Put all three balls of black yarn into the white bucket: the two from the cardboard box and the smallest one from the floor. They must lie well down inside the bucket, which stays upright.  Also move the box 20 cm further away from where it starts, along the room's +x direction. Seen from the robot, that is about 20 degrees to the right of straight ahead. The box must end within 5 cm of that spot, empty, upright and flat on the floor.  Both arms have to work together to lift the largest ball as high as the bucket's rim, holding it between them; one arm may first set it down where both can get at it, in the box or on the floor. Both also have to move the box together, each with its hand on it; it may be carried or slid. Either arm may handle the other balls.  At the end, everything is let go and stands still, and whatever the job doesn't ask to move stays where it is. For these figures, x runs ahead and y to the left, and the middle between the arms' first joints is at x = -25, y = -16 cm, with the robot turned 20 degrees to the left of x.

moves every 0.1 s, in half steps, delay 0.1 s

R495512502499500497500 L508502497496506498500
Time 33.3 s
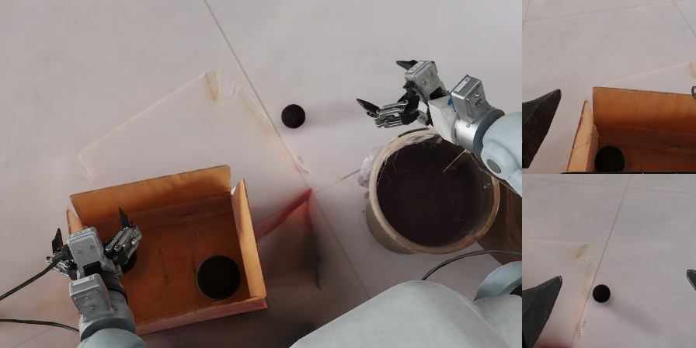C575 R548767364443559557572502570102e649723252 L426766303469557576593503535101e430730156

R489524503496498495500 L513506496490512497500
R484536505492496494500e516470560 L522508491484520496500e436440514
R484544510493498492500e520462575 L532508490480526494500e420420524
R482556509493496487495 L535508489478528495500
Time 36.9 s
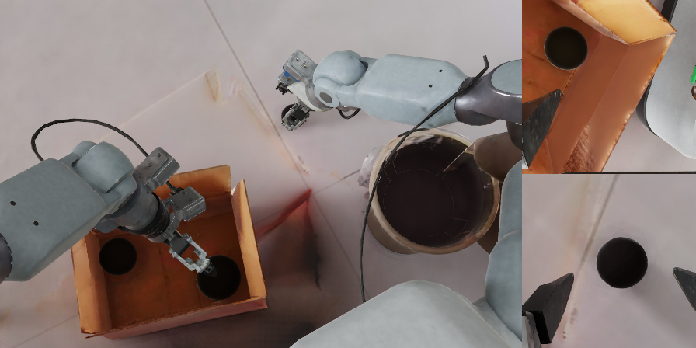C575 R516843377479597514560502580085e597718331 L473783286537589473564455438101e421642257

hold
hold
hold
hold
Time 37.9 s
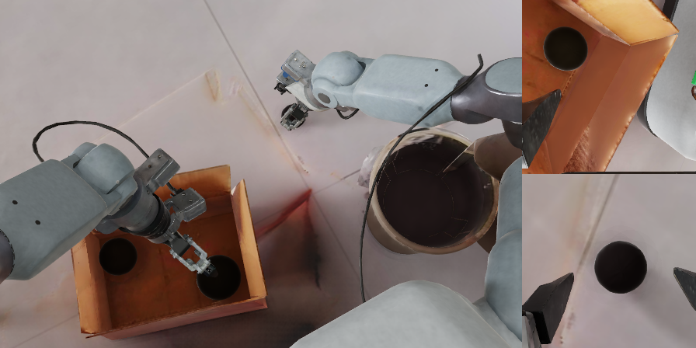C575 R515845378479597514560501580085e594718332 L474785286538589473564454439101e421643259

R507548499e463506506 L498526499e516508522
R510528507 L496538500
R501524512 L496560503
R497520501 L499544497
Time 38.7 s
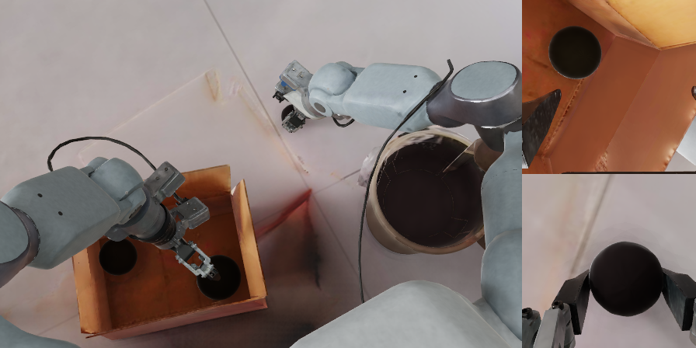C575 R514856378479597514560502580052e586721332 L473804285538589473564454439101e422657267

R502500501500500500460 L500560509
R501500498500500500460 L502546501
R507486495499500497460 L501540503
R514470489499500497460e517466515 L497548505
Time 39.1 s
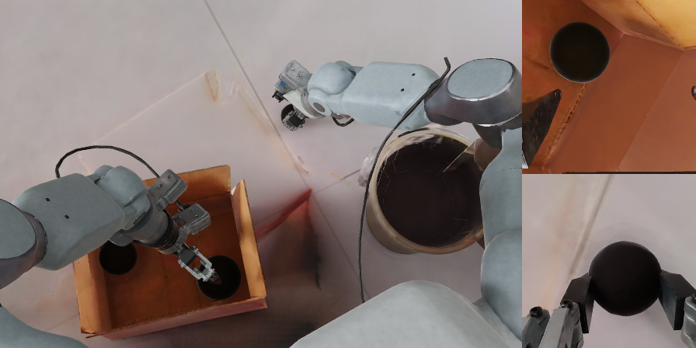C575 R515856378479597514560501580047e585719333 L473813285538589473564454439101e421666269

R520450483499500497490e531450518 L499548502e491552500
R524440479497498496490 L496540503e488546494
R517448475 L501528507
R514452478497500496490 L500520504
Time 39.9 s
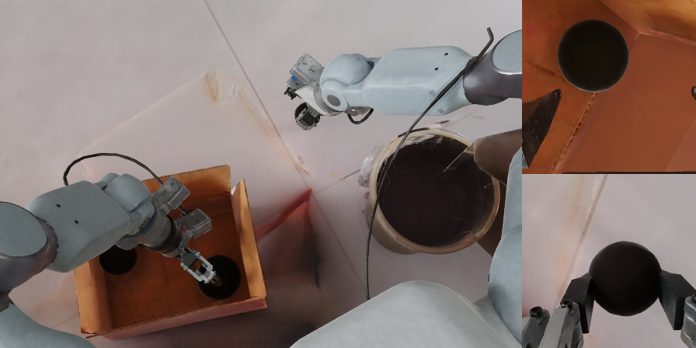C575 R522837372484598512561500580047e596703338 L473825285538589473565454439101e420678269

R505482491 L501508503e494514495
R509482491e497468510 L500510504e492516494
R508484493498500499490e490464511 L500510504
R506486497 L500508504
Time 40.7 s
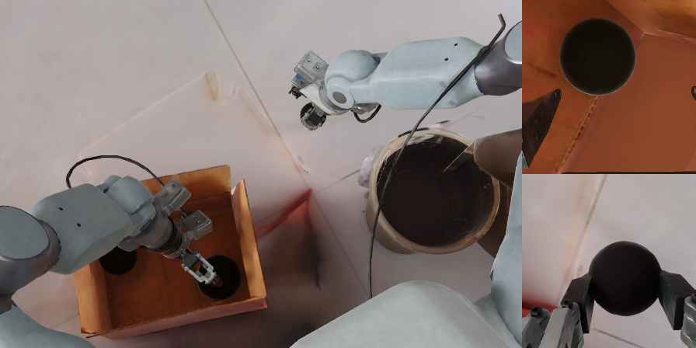C575 R524831369485598511561500580047e597695339 L473829285538589473565454439101e420682269

R503494499
hold
hold
hold
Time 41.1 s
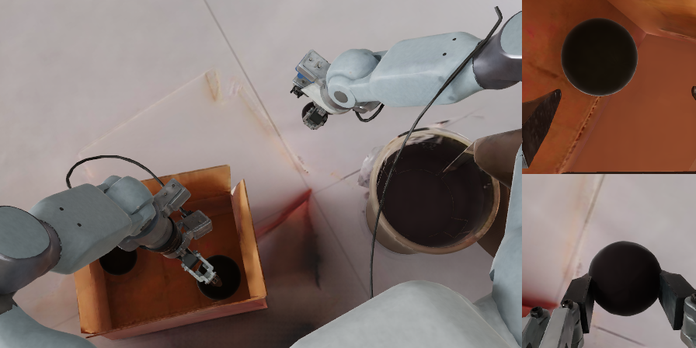C575 R525830369485598511560500580047e596691340 L473829286538589473565454439101e420682269

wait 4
R508484493499500497490 L503512499
R514466487498500495490 L504524497
R518448482498500495490 L506540497
R520440479496500495490e519442498 L506548497
R519446481e509440500 L506542497e501546494
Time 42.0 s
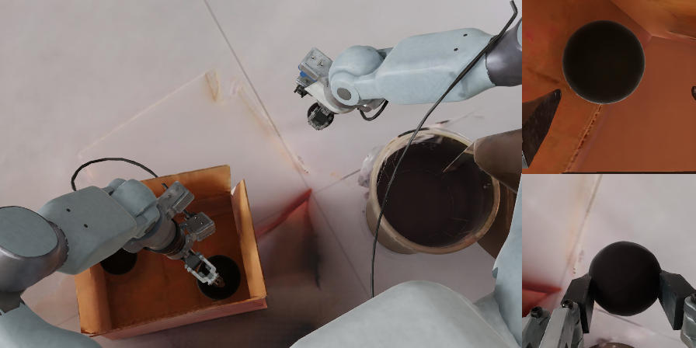C575 R528822366489599509561500579047e599686340 L474835286538589473564454438101e421687270

R520444483498498495490 L505540498e498546490
R526440475497500492490 L507542499
R520442479 L506540497
R521444477497498496490e514444489 L506536497
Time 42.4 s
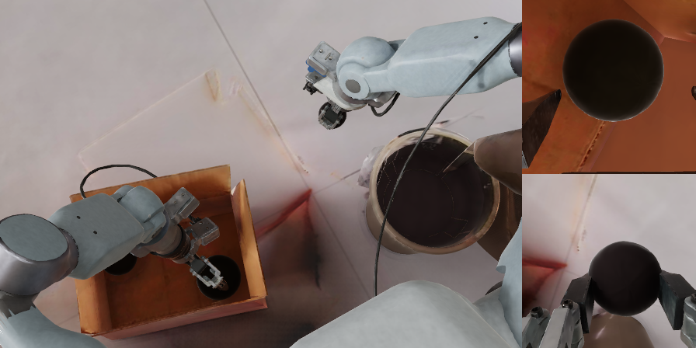C575 R533810362493599507561499579047e603675339 L476843285538589473564454439101e422696269

R527442474497498494490e510436489 L505536498
R524444479497498494490 L504532497e501538489
R527448474497500494490 L504526497e498532486
R534448470497500494490 L505520498
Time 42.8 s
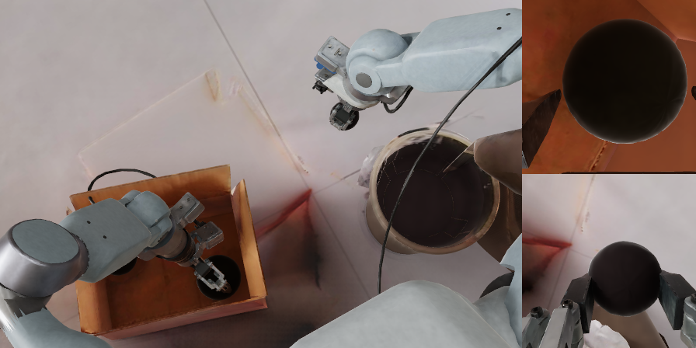C575 R538799358497600505560498580047e607665336 L477850284537589473564455438101e424702269

R529452470497500496490e499434484 L504516497
R536458469498500495490 L503510499
R544462462497498492490 L503504499
R543468461495500493490e498442478
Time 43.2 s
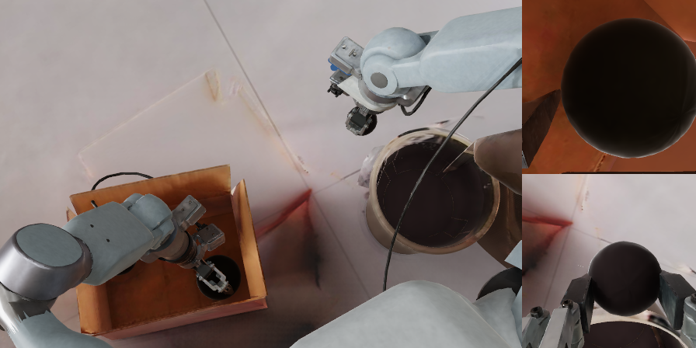C575 R545790351500600502561498579047e610654332 L478853284537589473564454439101e424705268

R545474460497500494490e498446478 L500500500498500499460
R551478459497498492490 L500500500498500499460e494508490
R549484453497500494490 L497500501500500500460e490506488
R548490455497500494490 L500500500501498498460
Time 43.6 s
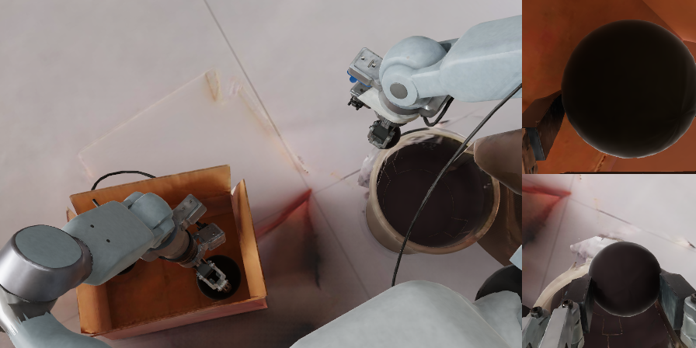C575 R555785343505600500561497580047e612645327 L478853284538589473564454438088e424706267

R553496451497500494490e497462480 L500500500500498500460
R551498454497500494490e489458483 L498500499500500500460
R553498453497500492490 L496492500504500502490
R553498453497500494490 L493482501505500503490
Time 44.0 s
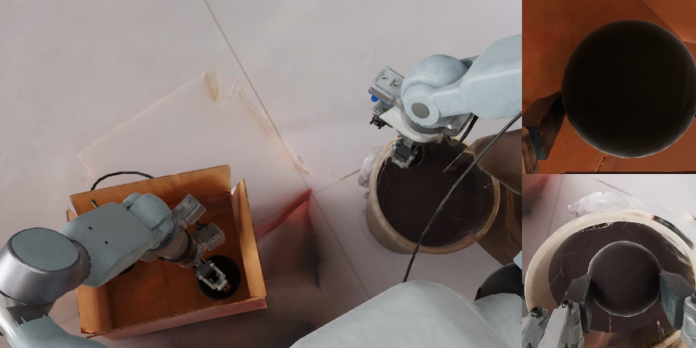C575 R565784334510599497561496579047e613639323 L477853284538589474564455438087e422705266

R553508451494500495490e490472488 L485458503510500503490
R553516451494500495490e470468498 L479440505513500505490
R558516453497498494490 L479432505515500506490
R543530461495500497490 L487430500515502506490
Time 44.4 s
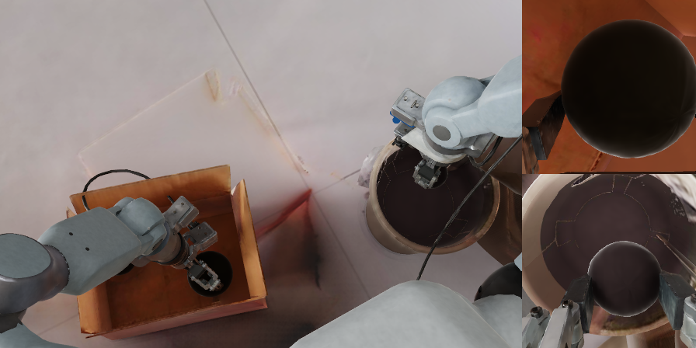C575 R575786325514599495560496580047e612635321 L473844286534592482566463435087e416696263

R525544473494502499490e472516528 L489428499513502505490
R517540484e459512531 L492440498510502503490
R516546490496498498490 L493440496510502503490
R512560490495500502490 L491434495512502504490
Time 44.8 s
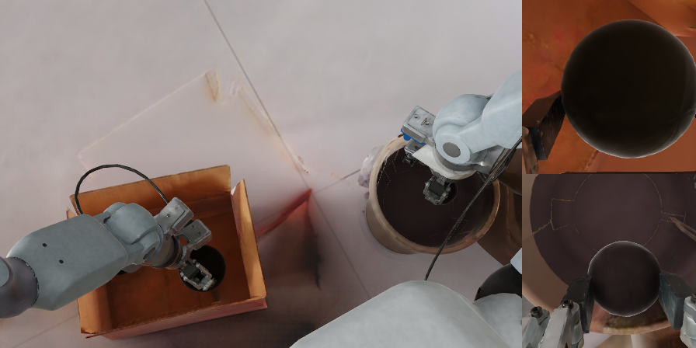C575 R580794319514599491560498580047e609639325 L470831287530595491567472431087e409684256

R509566491494500503490 L490426497513502505490
R506546497 L496448495509500505490
R505548498497502501490 L498450495507500504490e495448484
R502560496495500502490 L497438496510500503490e495436479
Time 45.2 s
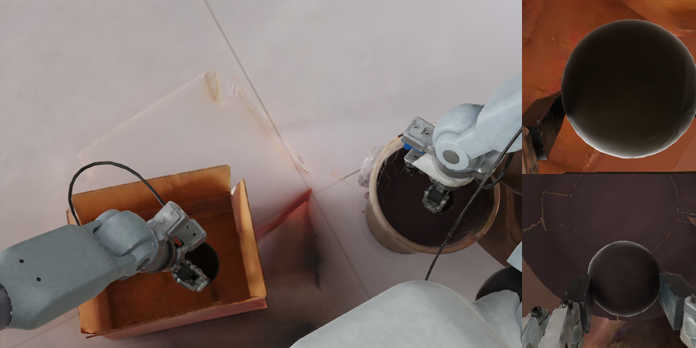C575 R582805318512599488560502580047e609648330 L468819287526596499568481429087e405674250

R505568494494500503490 L493426501513502505490
R503546499 L497450494507502504490
R506546497497502501490 L498452495507502504490
R503558495495500504490 L492440498512500504490
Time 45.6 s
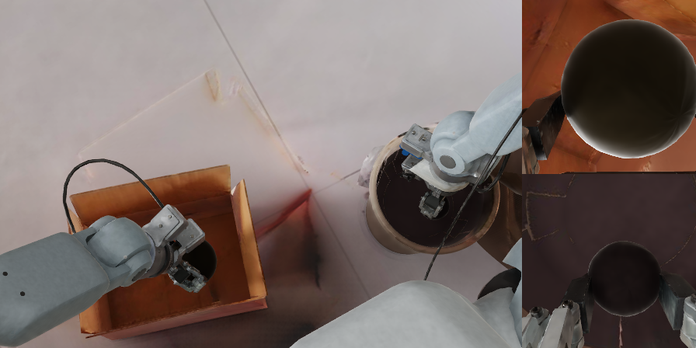C575 R582816317510598485560506579047e607659334 L467807288524597506567488427087e404663244

R506568492494500503490 L491426500513500505490e500436457
R505546498 L496450495507500504490e509446482
R504546497497500501490 L504450497507502504490
R501560494495500504490 L505440498511500506490
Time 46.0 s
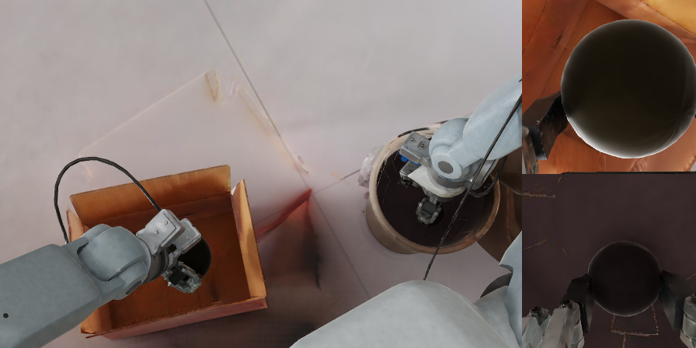C575 R583827315508598481561510579047e605668337 L465795288520597514567496426087e404653237

R506570489494498503490 L511428501515500506490
R506546497e501544503 L510454498510502503490
R504546497496500503490e504546500 L534476500510502503490e517474515
R501554494495502504490 L547484504513500505490e523482539
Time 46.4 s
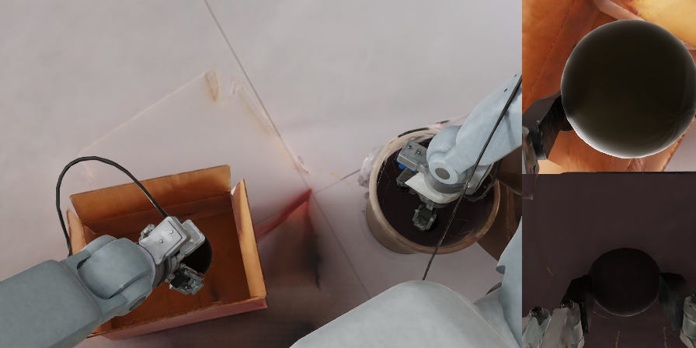C575 R583838313505597477560515579047e602679339 L467784290517596522567506426087e404647231

R506556492496500503490 L555486494512502504490
R504546497 L545488496510502503490
R503526499497500501490 L530494495
R500520500 L526498498504502502490e517494529
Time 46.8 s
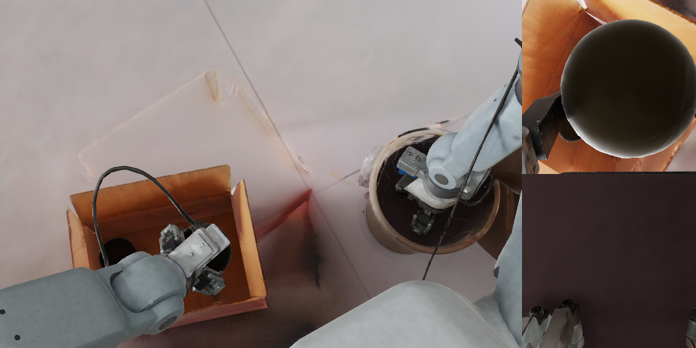C575 R584847311503597475560519578047e601687339 L475782290514594530567514427087e407645238

R500522500 L524500501e520494535
R502522496497500501490e502522496 L526500498504500502490
R501518498e505518496 L518500500
R502516501 L520500497503502499490
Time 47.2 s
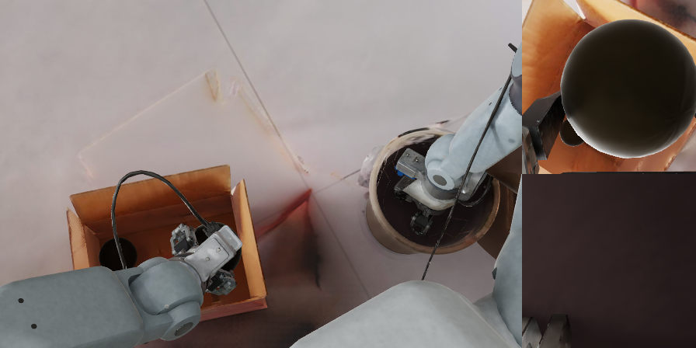C575 R584851311502596473560520578047e600691339 L479782291512594533567517427087e409645243

R501514498 L518498500
R499514497499498502490 L518500500502500501490e511500522
R498512499 L513500500e512498520
R500508500500500500518 L508500497
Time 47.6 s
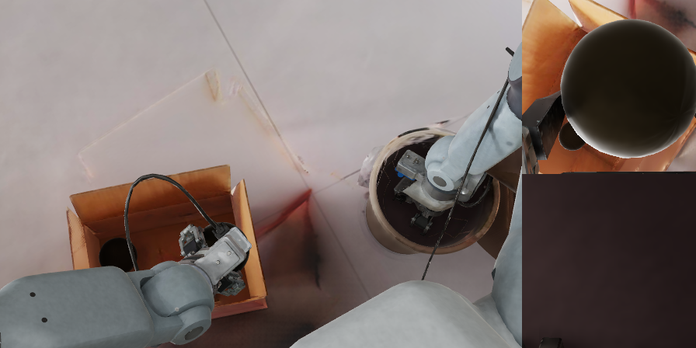C575 R584853311502596473559521578047e600694339 L482782291511593535566519427087e411646247

R498506499500500500518
R497504501500500500515
R499502502500500500505
hold
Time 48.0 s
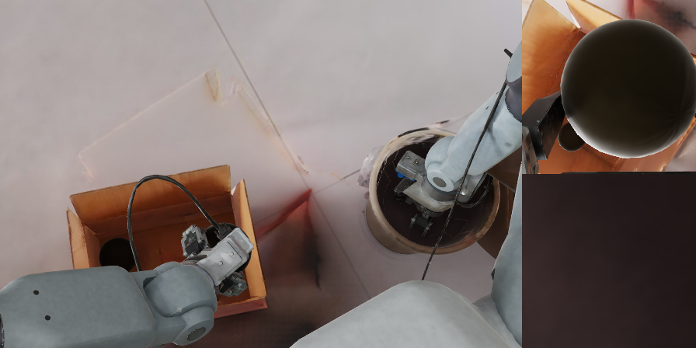C575 R584854311502596472560521578063e600694339 L483782291511593535566519427087e411646248

hold
hold
R498480504 L507500504
R496458507504500497500 L517500506
R496440512506500497500 L526500511502500501490
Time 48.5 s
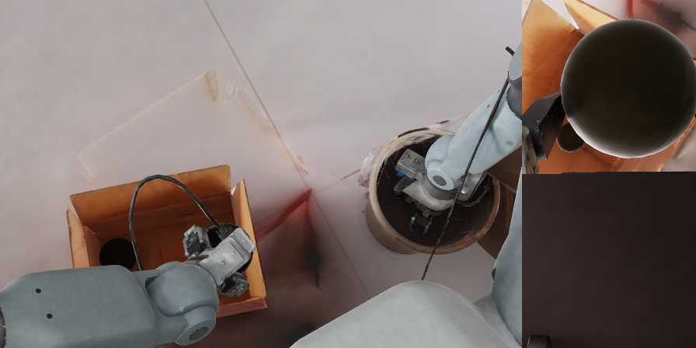C575 R584852312502596473560520578063e601692339 L484782291512593535566519427087e412646249

R495430506506500497500 L531500514
R496426507506500497500e546438485 L536500514
R496456500e533466488 L521500511
R495456502503500499500 L525500513502498501490
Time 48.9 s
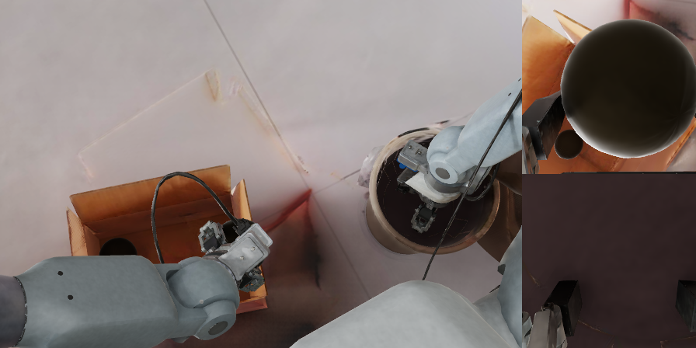C575 R584839314505597478560515579063e607680337 L490782293511593535566519428087e416649256

R497440510505500496500 L535500516
R494428512506500497500 L547498518
R494454503 L527498514
R496454500503498499500 L527500514e506526519
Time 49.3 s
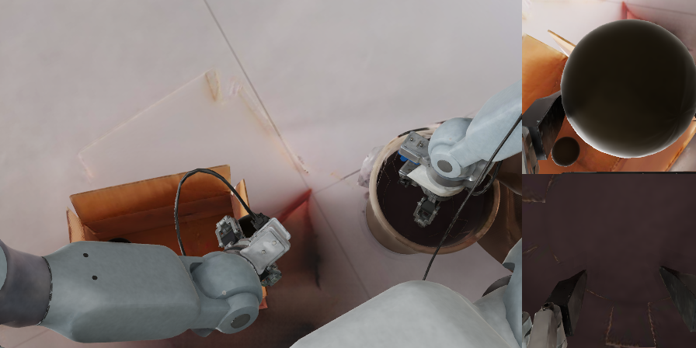C575 R583828316508598481560511579063e612671334 L497782295510593536567520428087e420651263

R500438504e504442488 L535502516502498501490e510534528
R493428510503496499500e497430487 L545500517
R496456507 L528500512
R497456501497496501500 L526498516
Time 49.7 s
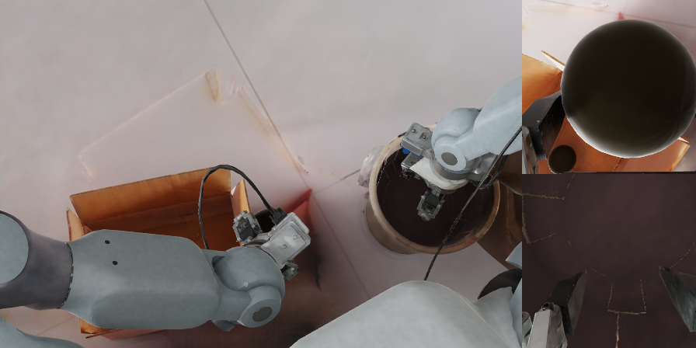C575 R582816318509598483559509581063e613660332 L504782297510593536567521429087e423656268

R502438501495492502500 L534500517502498501490e514536525
R495428509498490504500e489422478 L544498518e517548529
R493428505495490504500e474418480 L546502515500498500490
R495426506493488505500 L544500518
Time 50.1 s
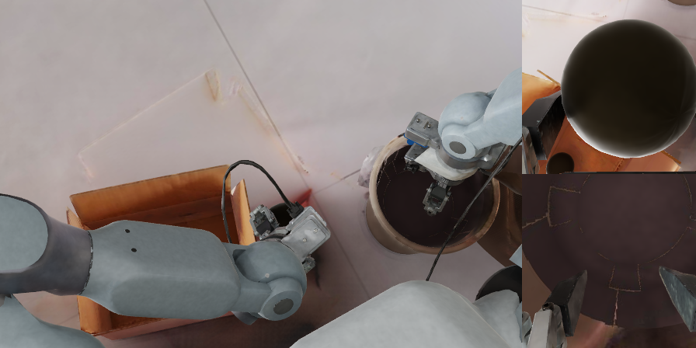C575 R581804318508598480554512584063e613649328 L511782300509593537568521430087e427662273

R496428507493488505500 L544500520502498501490e525540526
R497456505496494503500e472448485 L526500516e505540512
R482462504493490505500e454456497 L530510511
R466452500486482511500 L536516517
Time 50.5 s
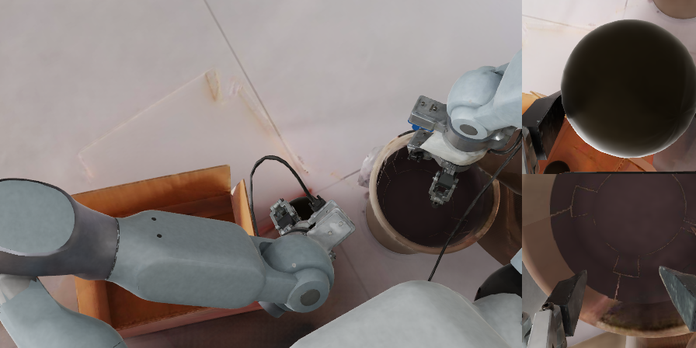C575 R579792318506597475547519586063e608636324 L519782303508592538568522430087e432669278

R460452511487484511500 L540516518500498500490
R449468512486484511510e457486509 L526528516e513564514
R437482508483484511510e442502524 L517542511e502582505
R439492509486484511507 L512548502
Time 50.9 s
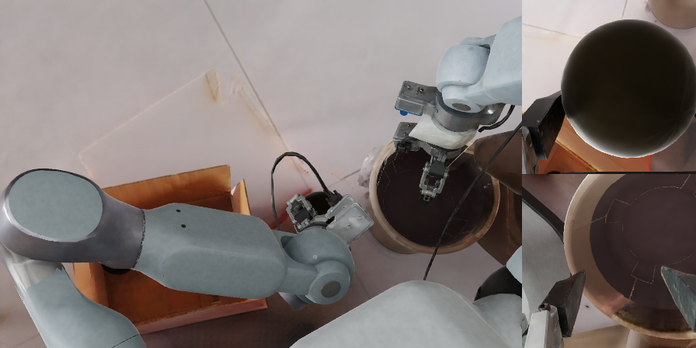C575 R570783318501593464534534588069e600632324 L525787306508592538569523431087e437677282

R439494509486484511530 L505550503
R432494505483484511529 L497556501
R434494506485484512520 L494556499e494566490
R433494508485484512505 L496554500e490572484
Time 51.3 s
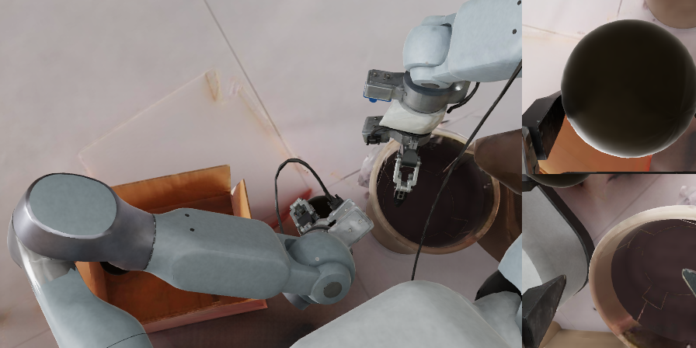C575 R556781318499588452520547586098e591635330 L527797306508592538569522431087e438687282

R431494507483484511500e435526525 L498556499
R435496509486484511500e434526522 L496552498
R435496507486484511500 L495554497
R432494505483484511500 L496556500e499558484
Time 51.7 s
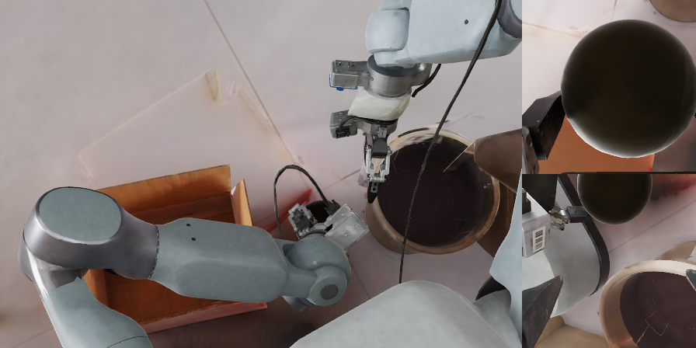C575 R543779319498581441506559581101e579641335 L527807306508592538569522431087e437698280

R433496508483486511500 L496556500e497560480
R432498510485486512500 L497556496
R431498507485484512500 L496556498
R431498507485484512500 L495556497
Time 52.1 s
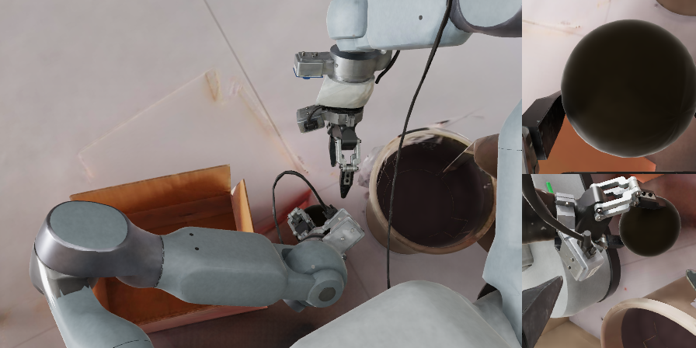C575 R529778319498572430491569572101e569650338 L527817306508592538569522431087e438708277

R440522507486486511500 L494564499e507554479
R447546506486488509500e461590518 L496572500e507562474
R454552501488488510500e468592515 L496572495
R470560502495494506500 L496558500
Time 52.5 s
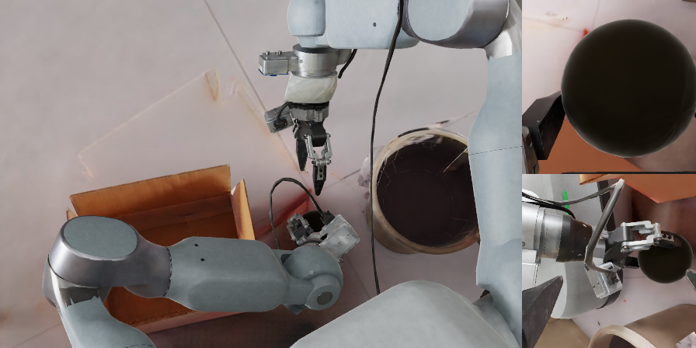C575 R517782319501563423479576562101e560663341 L527830306508592538569522431087e439717274

R489570503 L496550500
R503572499499500502500 L494548499e505540478
R504572497e505572503 L494550499e503546472
R505574498e506574501 L495552497
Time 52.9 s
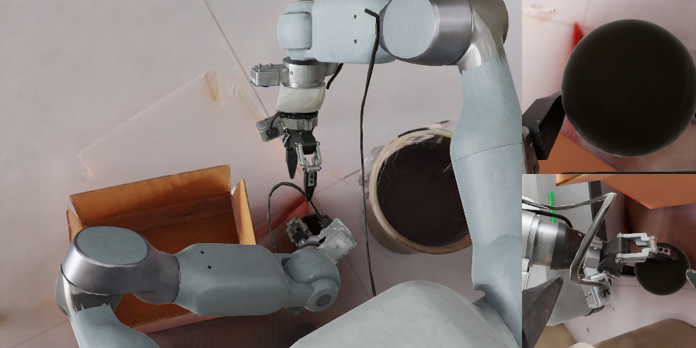C575 R515796319502562422476576560101e556678342 L527840306508592538569522431087e442723272

R504572497 L496548503
R508572497 L496542500
R510572494 L495540497e507532477
R513572493 L496538498e505536473
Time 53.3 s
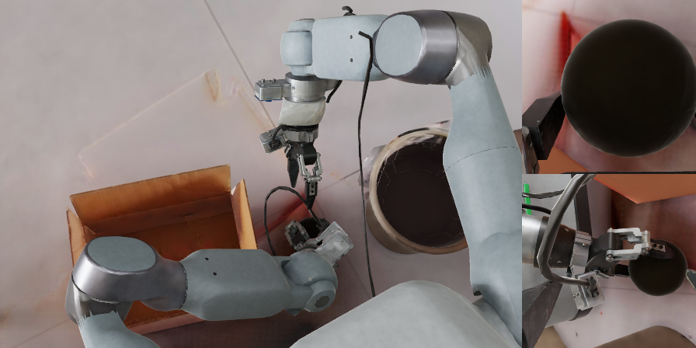C575 R517810318501562421476576560101e556691341 L527849306508592538569522431087e444729269

R514572491e509572487 L495530497
R516572490e513572484 L495520502
R514568489 L496510503
R518564491 L496508500
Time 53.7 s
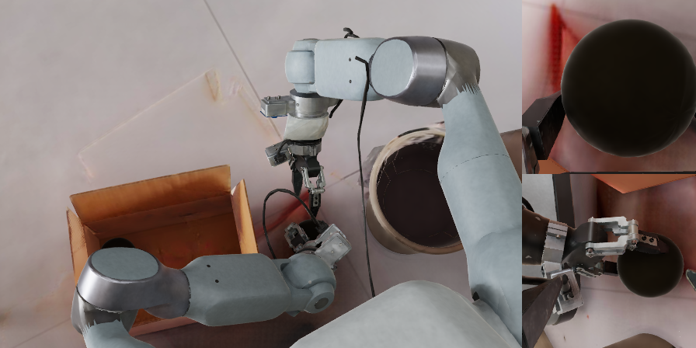C575 R519825316501562422475576560101e556704339 L527853306508592538569522431087e445733266

R514544489 L494504499e497510487
R510534494 L494504499e496512487
R508534497 L495506497
R511534492 L495506497
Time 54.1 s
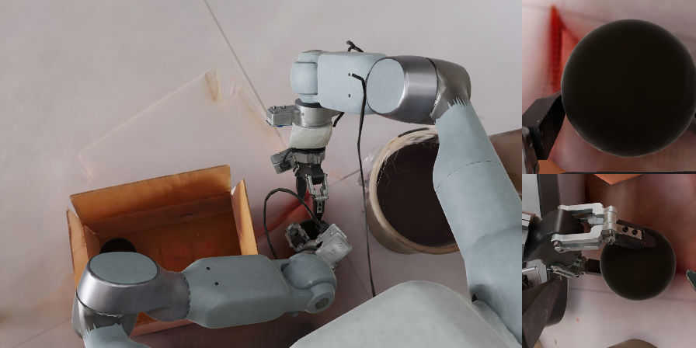C575 R522834314501562422476576560101e556713336 L527853307508592538569522431087e444734264

R507528495 L495504497
R505522498e508528488 L495504497
R504518497e510524489 L495504497
R502514496 L495504497
